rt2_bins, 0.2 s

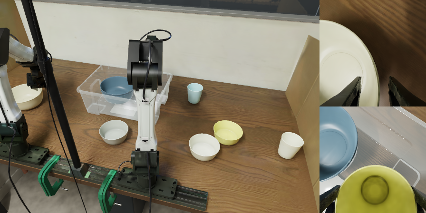R 451 -100 151, 46 34 -82, 59 -81 0, 76. L 349 416 71, 30 42 -86, 59 -79 -18, 33. Camera -438 -412 728, 76 21 -62, 27 -96 1

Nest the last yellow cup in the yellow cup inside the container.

0 128 128 125 128 128 128 86 128 128 128 128 128 128 162
